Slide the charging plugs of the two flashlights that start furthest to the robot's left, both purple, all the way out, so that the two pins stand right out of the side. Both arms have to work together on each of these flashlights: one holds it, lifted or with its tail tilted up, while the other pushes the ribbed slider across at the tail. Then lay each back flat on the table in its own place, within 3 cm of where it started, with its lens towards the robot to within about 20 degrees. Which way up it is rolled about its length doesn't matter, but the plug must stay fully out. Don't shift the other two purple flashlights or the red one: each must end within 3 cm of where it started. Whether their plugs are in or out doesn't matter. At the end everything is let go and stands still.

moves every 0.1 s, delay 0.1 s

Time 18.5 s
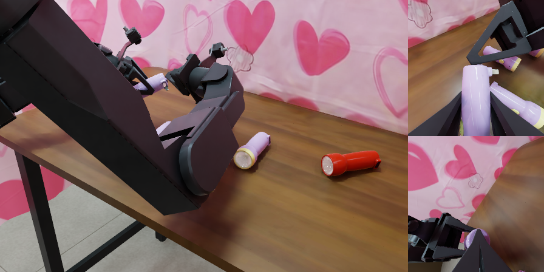C530 R481591476428512568545583533000e497586368 L472598472581555519521503402035e365603441

R498505479 L504496502
R503501483 L503495504
R506498488 L503494507
R509496492 L502494510500497499490
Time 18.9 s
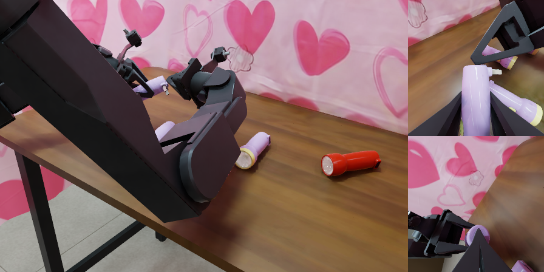C530 R481592472427511567543584533000e498587365 L472599470581556517519503402035e364603440

R510497494 L502494510500497499490
R513496496 L503493509500498498490
R516494499 L504494505
R517495499 L504495504
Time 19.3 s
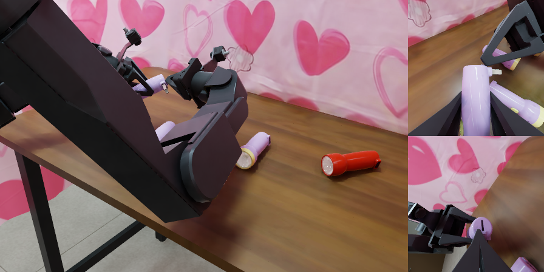C530 R481591471425511565542584535000e498587365 L472599472581556519521503402035e365603441

R519495500 L504495504
R520494500 L504496503
R518496500 L502498501
R516496499e509493498
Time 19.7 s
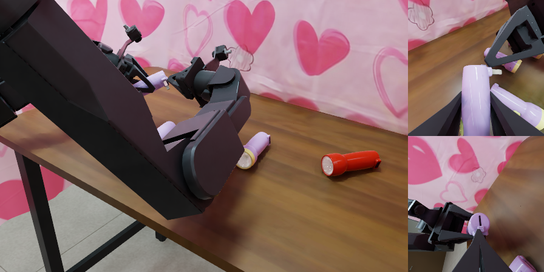C530 R482591471424512564542584535000e499586366 L472597473582554520521503402035e365603441

R514495499e508494498
R513497499
R508499500
R507499500
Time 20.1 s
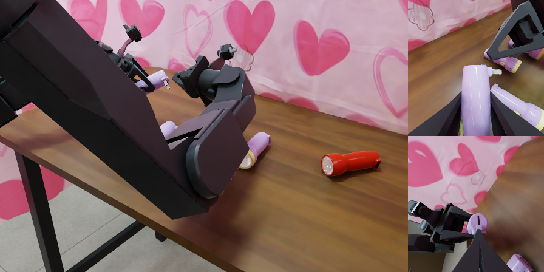C530 R485590471425511566543584535000e500585365 L472597473582554520521503402035e365603441

R507499500
R506498500
R506498500
R506498500
R506498500
R506498500
R506499500
R505500499
R503500499
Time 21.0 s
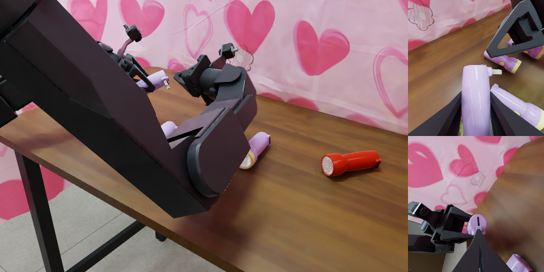C530 R486589471426511566543584534000e501584365 L472597473582554519521503402035e365603441

R502500500
R502500500
R502500499
R502500500
R502500500
R502500500
hold
R502499500
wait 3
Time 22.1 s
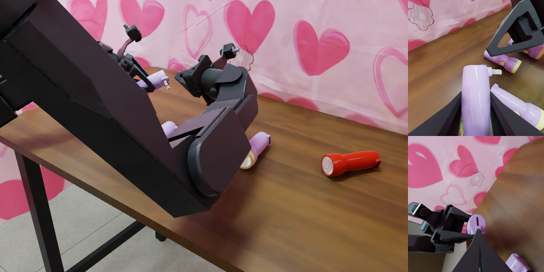C530 R486589471426511566543584534000e501584365 L472597473582554519521503402035e365603441

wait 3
R507498493498502496500 L487505505497495503490
R514495486496504492500 L473509510494491506490
R512492485498503491500 L474506508495492504490
R501493488499503491540 L473505508496492504490
R495499490498504491540 L468506512495490506490
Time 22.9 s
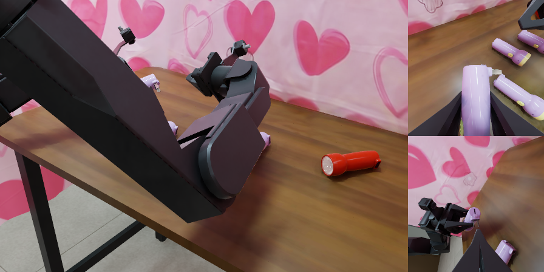C530 R493589467431521570552581526004e505581359 L465600476576561523531497405035e363604438

R492498489499502493540 L472505510497492505490
R494503488498503492532 L472506509497492505490
R492504490497504491519 L468507510495490507490
R488503490498501493507 L472505510496492505490
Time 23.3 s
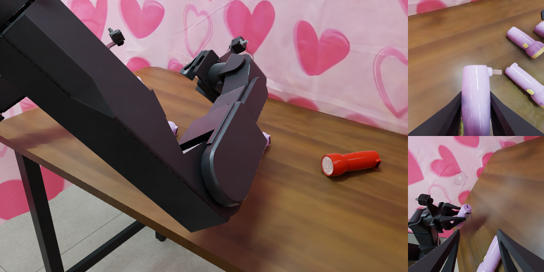C530 R494590465439532573562576518057e506581355 L454603480567570527543493410035e359604436

R486504491498501493500 L472506511497492505490
R486508492496504491500 L467508512495490507490
R484507490497502493500 L472507510496492505490
R482506490498501493500 L473511510497492505490e482497503
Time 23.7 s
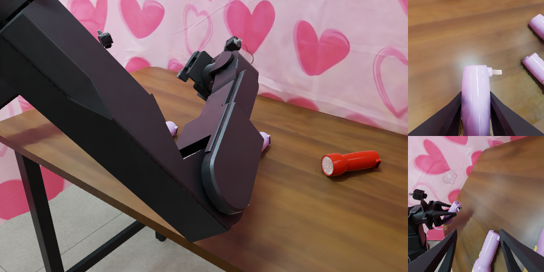C530 R493592463448542574570570510061e506581351 L443607485557577529555491417035e355605435

R485507492497503490500 L471517509495490507490e482497503
R484506491497501493500 L475516506496494507490
R482505491498501493500 L483522504496494506490
R486508492496503491500 L482530506496492506490
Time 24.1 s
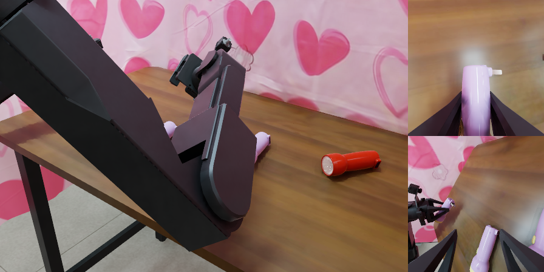C530 R491594461457551575578563502061e506581348 L435611488548582530564490424035e350604435

R483506491497501494500 L483530504496493506490
R482505492498501493500 L490525499497497504490e490498499
R485509490496504490500 L497517500e491498503
R480510489495503489500 L498513498
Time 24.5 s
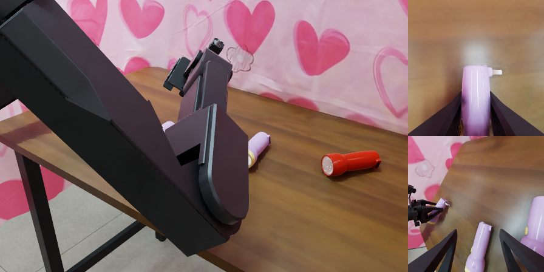C530 R490597459470560574585553492061e505582347 L430619491543585531571490430035e349604433

R479509489496503489500 L498512496
R479507490496503490500 L499509496499501502530
R477508491496503491500 L499506496499501501530
R477508492496503491500 L497498494500501501527
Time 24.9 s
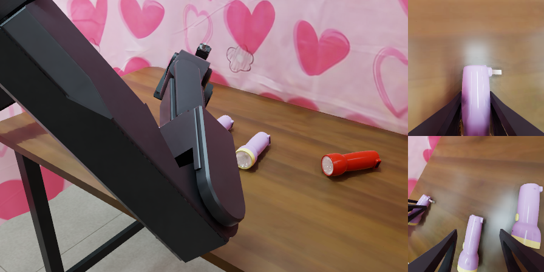C530 R489602456488571570591536479061e504583347 L430621491542585531571490430047e347604434

R474508493496502492500 L493491492500501501507e489496506
R476507494497502493500 L493478491501501496460e484496503
R478507495498501494500e486512506 L494466492503501491460
R480506496498501495500e486512506 L496465491503500489460
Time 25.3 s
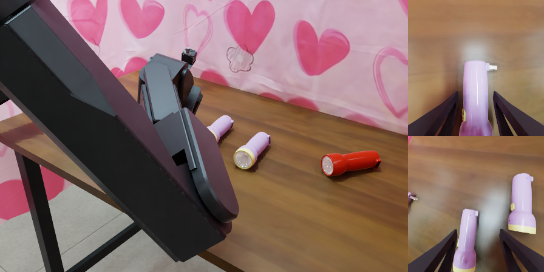C530 R487606453504576565593521470061e502585350 L429617489545584530570487430039e345603435

R479507495497502495500 L509472497499499489472
R480506495497502493500 L523477501494499488488
R479505497499501495500 L526481505494499490500e517499517
R480504498499501496500 L530484507494499490500e520498521
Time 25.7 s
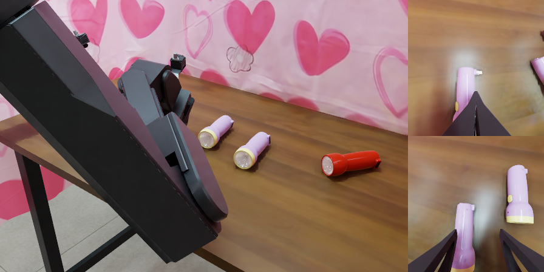C530 R485609451517579559593508463061e499587353 L433606487558577527568473432000e346603435

R483506495497502495500 L532490506493501492500
R483507496497502495500 L530493506492501493500
R485505499 L535490505491501491500
R488503501 L534491505491500492500e524496517
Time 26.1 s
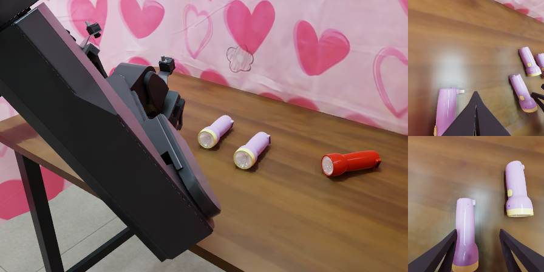C530 R482610450526579555591499459061e497588356 L444600489568571519563457435000e355603441

R493503499 L531491506492500492500e520494519
R494503499 L519495503497501497500
R494503499e501499502 L514499501497501498500
R494503499e502498502 L516499501496501497500
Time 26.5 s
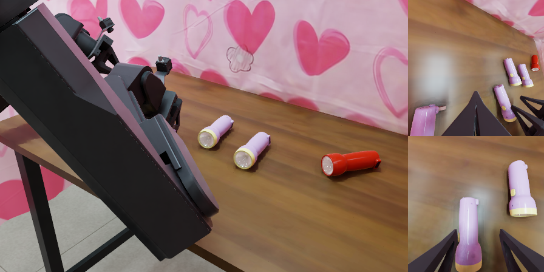C530 R481610450526579556591499459061e497589357 L453597492574566513559445441000e362601446

R495501500 L520495501495501496500e510495512
R499498501 L517494501496501496500e507495513
R500497502 L512498500
R500498501 L507501502499500500500
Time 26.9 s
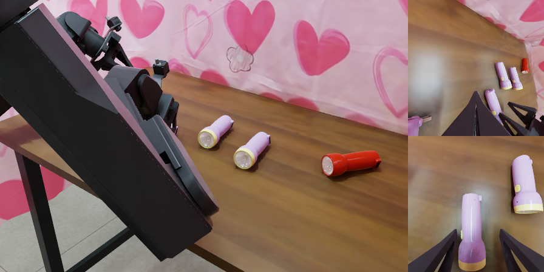C530 R479612449525580555591500459061e497589357 L459595492578562508555438444000e365600448

R500497501 L508500501498500499500
R500497501 L510498501e502496510
R500498501 L511497501498501498500e502495510
R500497501e506495503 L508498499
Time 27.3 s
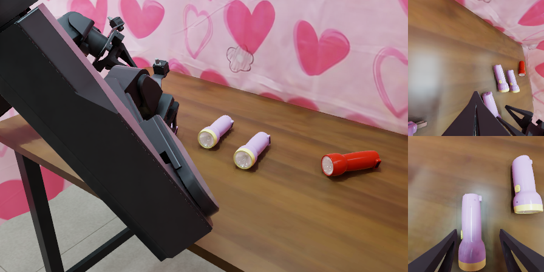C530 R479612449525580555591500459061e497589357 L462594493580560507554435446000e366600450

R500497501e506495503 L502502502
R501496502 L500503501
R500497501 L500502501
R500498501
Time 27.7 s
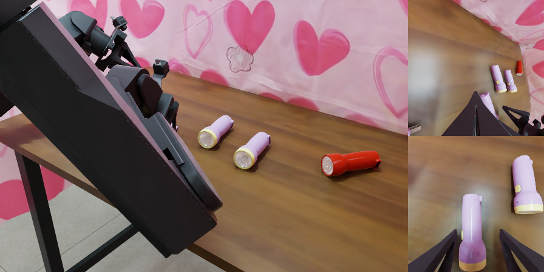C530 R479612450525580555591500459061e498588358 L463594492580560506553434446000e367599451

R500498501
R500498500
R500498500
R500498500
R500498500
R500498500
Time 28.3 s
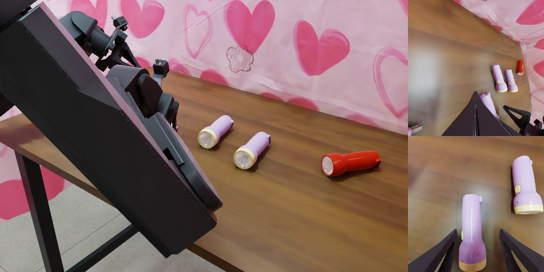C530 R479612450525580555591500459061e498588358 L463594493580560506553435446000e367599451

R500498500
R499498501
R499498501
hold
R495503506498498501500
R490508511495496502500
R494512513495497502500
R497515513497499502500
R502517510497500502500
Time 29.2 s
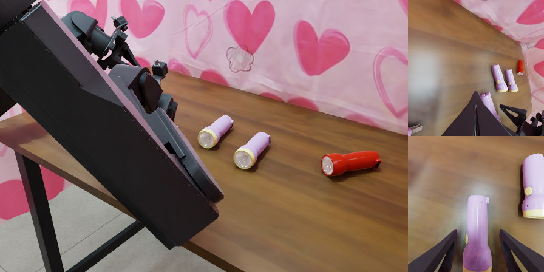C530 R477614452521583552593500463061e498587361 L463594493580560506553435446000e367599452

R503517509496501502500 Le495497506
R505514511497502501500 Le494497507
R504512513498501501500
R503507509499501501460e500498509
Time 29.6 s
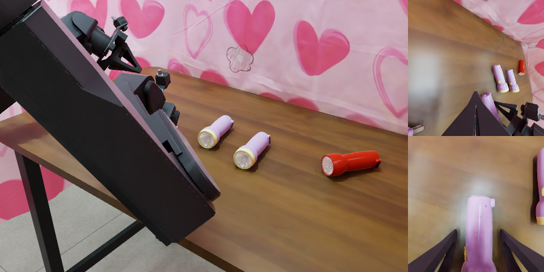C530 R478621455519586548593499464061e498587363 L463594493579561506554436445000e365598453

R503502506500502501460e501498506 L502498498
R501499504500501500460 L502498498
R499501502499500500465 L502499498
R499501502500500500465 L501499498
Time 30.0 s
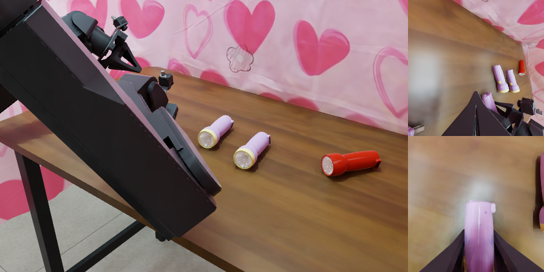C530 R479622456519586548593500463036e498587365 L463594493579561507554436445000e365598453

R499500502500500500465 L501499498
R501486504504497499490 L506496496498504497500
R503470506508493497490 L510492494496507494500
R504466506508493497490 L508493499497505495500
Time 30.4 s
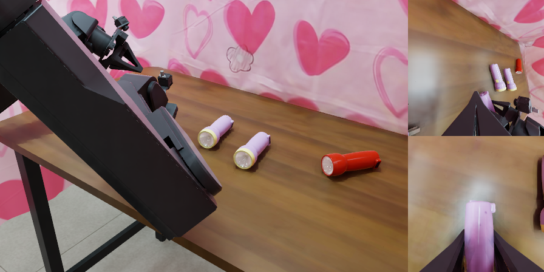C530 R479621457519585549594499466036e499586365 L464593491581559502550433444000e366598454

R506464509511492497490 L509493499496506495500
R506467512513490497490 L511490497494508493500e503495510
R512469511514490496490 L513488499495508492500e505493512
R518470512514491496490 L511491501496508494500
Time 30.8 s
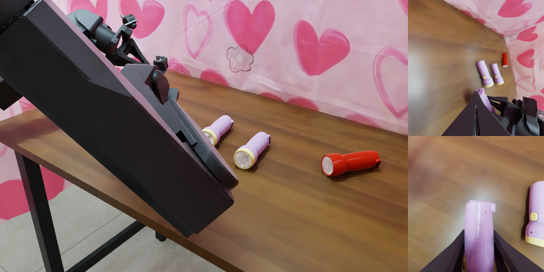C530 R479612459514577562598498480036e504582362 L469589489586551488536426443000e367596457

R521470514514492496490 L511494499495508494500
R523470516515493496490 L513493497495508494500
R524473516515493496490 L516493494494509493500
R526477515514494496490 L519493493494509492500e512493510
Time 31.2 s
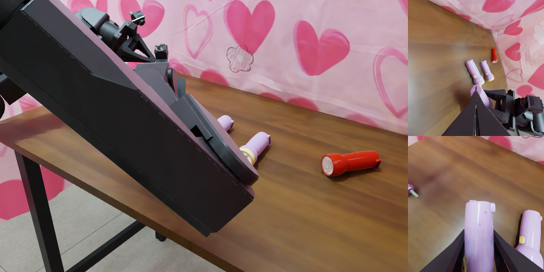C530 R482604464505564577600494498036e509577357 L473586487587542475522421443000e370594461

R530481513511496496490 L521497490494508494500e513494508
R528482512510497496490 L518504489496507497500
R525482511509498496490 L516505489496505497500
R520487508505500498490 L512503490496503498500
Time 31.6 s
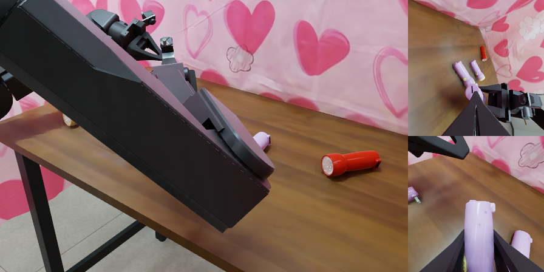C530 R486600468498553585599489509036e513573354 L479584486587534464510417446000e373591464

R517489506503503499490 L512501490497503498500
R514489505503503500490e498503498 L511500492498502498500e504497503
R512489504503503500490 L511501490498502498500e504497503
R512491504503504501490 L508503490
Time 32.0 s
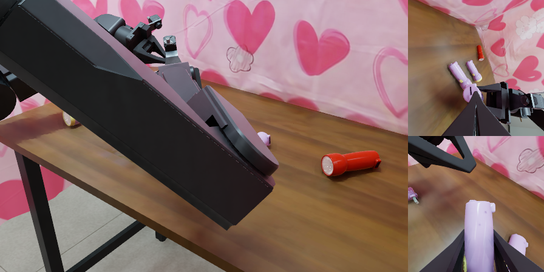C530 R488599469498551586599488510036e514572354 L483585483587531460506415448000e376591464

R509493503502503500490 L506503494498502499500
R509494503502503500490 L508503493498502499500
R509494503502503500490 L508502494
R509494503502502500490 L507499493
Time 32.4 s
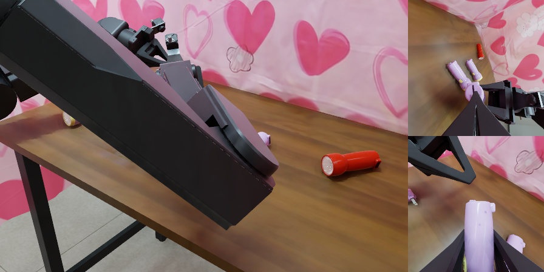C530 R489598469498551586599487510036e514572354 L484587482586531459506415448000e376590464

R508494503502502500490 L506497493
R509494503502503500490 L505497494
R509493503502503500490 L505498494
R509493503502503500490 L505498494
R508493503502503500490 L505498494
R508493503502502500490 L505498494
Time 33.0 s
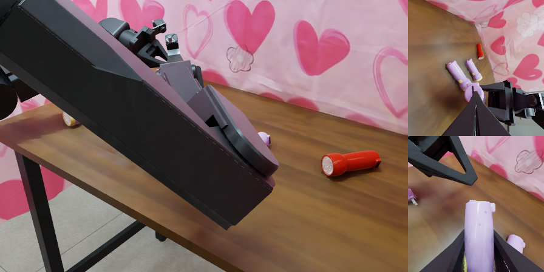C530 R489598469498551586599487510036e514572354 L485587482586531459506415448000e377590464

R508493503503502500490 L505498494
R508493503502503500490 L503498496
R508493503502503500490
R508493503502502500490
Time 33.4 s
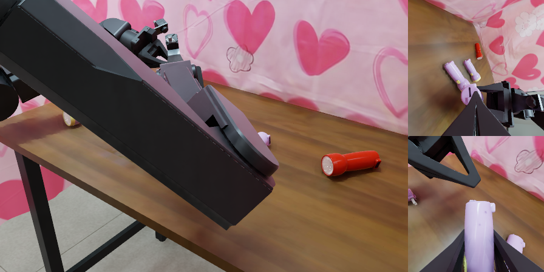C530 R489598469498551586599487510036e514572354 L486586480586530458505414449000e378591463

R508493503503502500490
R508493503503503500490
R508493503502503500490
R507494503
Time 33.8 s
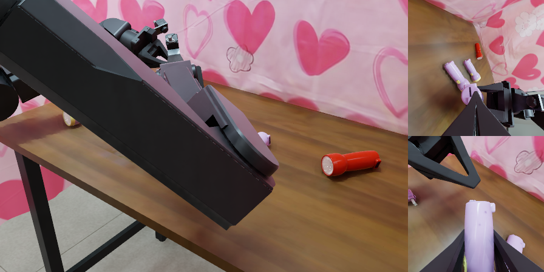C530 R489598469498551586599487510036e514572354 L486586480586530458505414449000e378591463

R508494503502502500490
R508493503502502500490
R509493503502503501490
R508494503502503501490
R508493503502503500490
R508493503502502500490
R507493503502502500490
R508493503502503500490
R508493503503503501490
R508493503503502501490 L500503498
R508493503502502500490 L500506497
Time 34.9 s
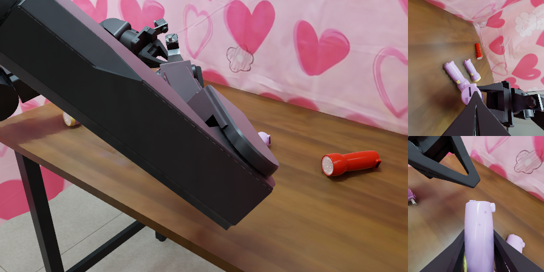C530 R489598469498551586599487509036e514572354 L486586480586529458504414449000e378591463

R508494503502503500490 L499508495
R508494503502503501490 L499511495
R508494503502502500490 L498514493
R508494503502503500490 L498514493
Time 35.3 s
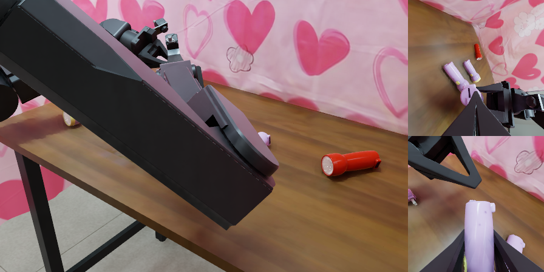C530 R489598469498551586599487510036e514572354 L486586480586528458503415448000e378591463

R509494503502503501490 L498512494
R508494503502502500490 L499509496
R509494503502503500490 L499508497
R509494503502503500490 L499508497
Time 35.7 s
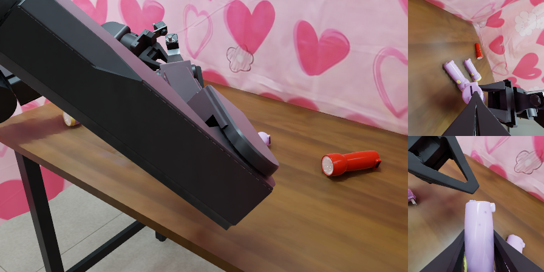C530 R489598469498551586599487510036e514572354 L486588479586529458503414448000e377592462

R508494503502502500490 L499507497
R508494503502502500490 L499507497
R508494503502503501490 L499507497
R508494503502503501490 L499507497
R508494503502503500490 L499507497
R508494503502503500490 L499507497
R508494503502502500490 L500505498
R507494503 L500502499
R508494503502503500490
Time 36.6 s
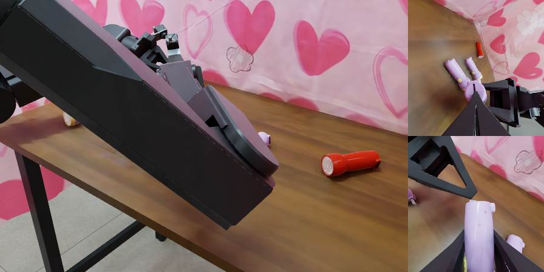C530 R489598469498551586599487509036e514572354 L485590478586529458504414449000e377592462

R509494503502503500490
R508494503502502500490 L501504492
R508494503 L503507485
R509494503502503500490 L504506485
R507491503503502501490 L505504487
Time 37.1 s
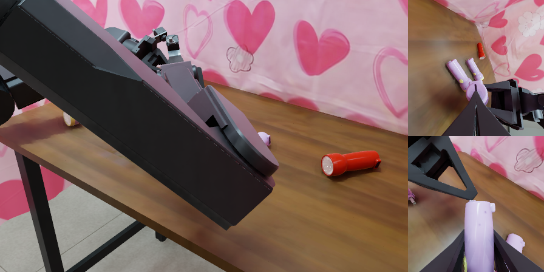C530 R489599468498552585599487509036e514572354 L486592478587529460506414449000e377593461

R506490504503502501490 L510502490
R507490504503502500490 L513502491
R506489505503502500490 L517500492500503499500
R504488505504502501490 L518499493500503499500
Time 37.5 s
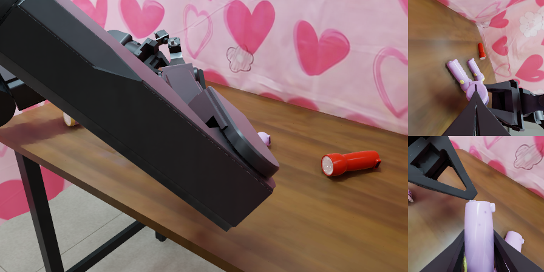C530 R491600468500553585599487508036e514572353 L488593478587529461506414449000e378593460

R502487506504501501490 L518498494
R501487506504501501490 L517498494
R501487506504501501490 L512496498
R501487506504501501490 L508493502
